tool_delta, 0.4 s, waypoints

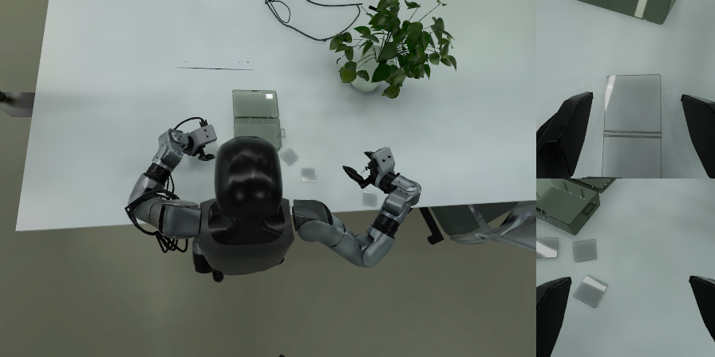R 382 731 262, -45 59 67, 84 3 54, 82. L -57 885 337, 59 78 21, 34 0 -94, 64. Camera 926, 15 95 26, 99 -16 0

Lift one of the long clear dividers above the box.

L485498527500499500499
